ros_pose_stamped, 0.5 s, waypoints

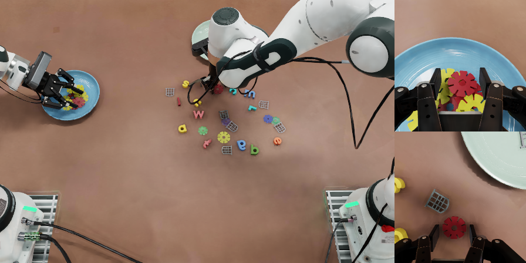R 446 -96 14, 0 0 -100, 49 -87 0, 53. L 396 388 31, -18 -77 -61, -98 22 0, 53. Camera -214 -5 1083, 42 -1 -91, -2 -100 0
right_pose: {position: {x: 0.4460, y: -0.0955, z: 0.0138}, orientation: {x: 0.968, y: 0.251, z: 0.001, w: 0.001}}
right_gripper: {position: 0.0528}
left_pose: {position: {x: 0.3963, y: 0.3881, z: 0.0313}, orientation: {x: 0.560, y: -0.700, z: 0.275, w: 0.346}}
left_gripper: {position: 0.0532}

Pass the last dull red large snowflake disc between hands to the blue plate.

right_pose: {position: {x: 0.4464, y: -0.0945, z: 0.0117}, orientation: {x: 0.968, y: 0.251, z: 0.000, w: 0.002}}
right_gripper: {position: 0.0527}
left_pose: {position: {x: 0.3962, y: 0.3881, z: 0.0314}, orientation: {x: 0.561, y: -0.701, z: 0.275, w: 0.345}}
left_gripper: {position: 0.0534}
